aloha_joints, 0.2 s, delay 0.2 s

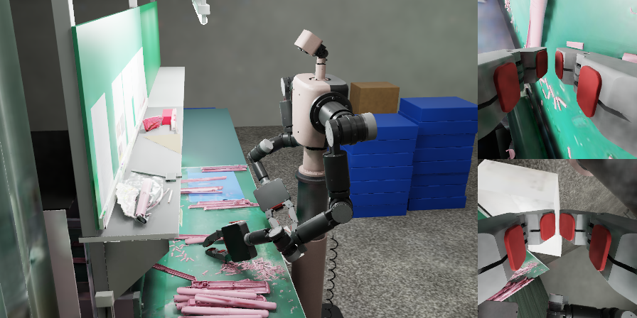R joints -97 106 -143 85 30 -72 -32, 108 88 15, -33 69 -65, -87 4 48, 9. L joints -81 -84 104 -64 86 -32 23, 481 159 18, 56 -66 -50, -26 43 -86, 22. Camera 533 1834 1027, -10 -93 -34, -99 11 0
[-1.415, -1.467, 1.811, -1.116, 1.505, -0.551, 0.403, 0.21, -1.698, 1.844, -2.491, 1.477, 0.532, -1.256, -0.565, 0.09]

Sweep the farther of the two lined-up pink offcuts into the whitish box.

[-1.439, -1.462, 1.806, -1.081, 1.488, -0.589, 0.442, 0.21, -1.698, 1.844, -2.491, 1.477, 0.532, -1.256, -0.565, 0.08]
